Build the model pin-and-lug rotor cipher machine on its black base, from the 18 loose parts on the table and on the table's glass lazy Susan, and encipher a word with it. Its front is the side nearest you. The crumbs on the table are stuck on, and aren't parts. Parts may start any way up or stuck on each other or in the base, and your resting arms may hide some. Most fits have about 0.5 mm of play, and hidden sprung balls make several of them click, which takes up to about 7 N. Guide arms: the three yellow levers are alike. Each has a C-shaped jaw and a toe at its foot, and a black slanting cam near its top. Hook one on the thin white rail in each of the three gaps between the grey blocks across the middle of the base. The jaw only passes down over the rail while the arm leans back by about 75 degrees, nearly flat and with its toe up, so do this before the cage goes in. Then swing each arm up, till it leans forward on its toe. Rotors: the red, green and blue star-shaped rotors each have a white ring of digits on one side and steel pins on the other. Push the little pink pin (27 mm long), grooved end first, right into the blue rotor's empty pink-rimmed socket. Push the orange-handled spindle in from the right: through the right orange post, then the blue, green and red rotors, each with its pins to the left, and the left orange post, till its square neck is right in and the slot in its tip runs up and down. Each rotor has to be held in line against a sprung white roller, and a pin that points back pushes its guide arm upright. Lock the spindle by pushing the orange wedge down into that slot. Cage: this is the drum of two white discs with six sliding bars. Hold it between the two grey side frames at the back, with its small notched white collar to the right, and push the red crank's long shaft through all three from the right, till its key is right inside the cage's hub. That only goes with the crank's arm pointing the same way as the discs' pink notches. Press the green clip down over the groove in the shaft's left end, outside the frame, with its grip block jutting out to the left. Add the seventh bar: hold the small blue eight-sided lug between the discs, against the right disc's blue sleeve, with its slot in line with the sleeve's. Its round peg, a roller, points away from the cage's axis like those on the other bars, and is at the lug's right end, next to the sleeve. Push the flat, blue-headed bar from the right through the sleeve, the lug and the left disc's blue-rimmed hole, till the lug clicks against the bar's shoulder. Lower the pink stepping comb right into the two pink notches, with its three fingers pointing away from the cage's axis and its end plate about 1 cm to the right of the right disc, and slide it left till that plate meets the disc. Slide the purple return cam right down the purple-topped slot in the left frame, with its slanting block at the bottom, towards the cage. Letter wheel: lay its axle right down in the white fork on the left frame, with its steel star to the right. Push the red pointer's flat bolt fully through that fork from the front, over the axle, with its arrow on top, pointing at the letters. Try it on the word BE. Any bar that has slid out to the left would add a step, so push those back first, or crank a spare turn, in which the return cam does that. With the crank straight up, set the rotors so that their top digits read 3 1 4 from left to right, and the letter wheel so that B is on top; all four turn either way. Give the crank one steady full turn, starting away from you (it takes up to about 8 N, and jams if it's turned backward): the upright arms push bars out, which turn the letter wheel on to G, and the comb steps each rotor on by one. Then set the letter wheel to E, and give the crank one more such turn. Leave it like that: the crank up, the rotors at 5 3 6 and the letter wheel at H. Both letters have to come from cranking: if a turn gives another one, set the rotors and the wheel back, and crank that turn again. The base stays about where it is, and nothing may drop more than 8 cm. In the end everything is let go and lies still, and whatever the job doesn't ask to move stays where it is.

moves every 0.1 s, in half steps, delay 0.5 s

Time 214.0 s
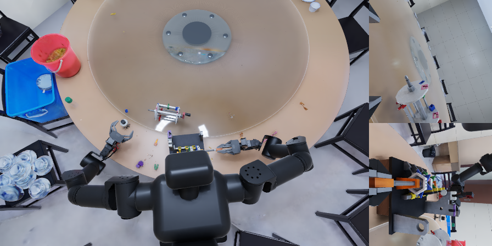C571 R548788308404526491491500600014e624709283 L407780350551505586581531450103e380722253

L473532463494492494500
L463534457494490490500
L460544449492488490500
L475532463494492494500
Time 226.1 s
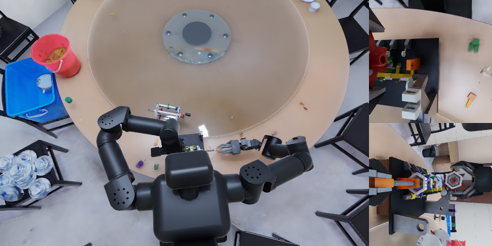C571 R548788308404526491491500600014e624709283 L493773300513599504488498599083e419696315

hold
hold
hold
hold
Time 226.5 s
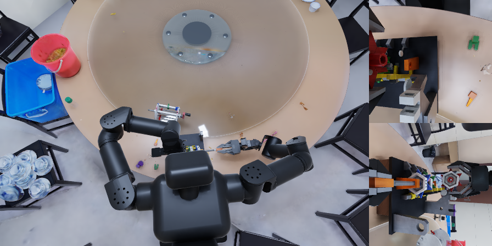C571 R548788308404526491491500600014e624709283 L493776300512599505490496599083e420697315

L500514502
L500530506
L500536504
L500536502498500502490
L500530500
L498524498
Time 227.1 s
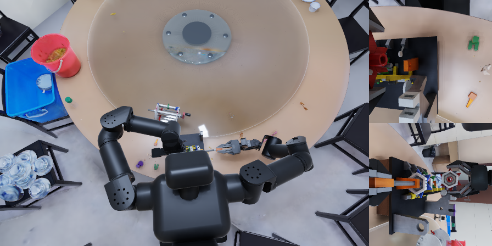C571 R548788308404526491491500600014e624709283 L493776300512599506490496599083e421696316

L500520500e506502502
L502518500e508498504
L502514506
L502514506
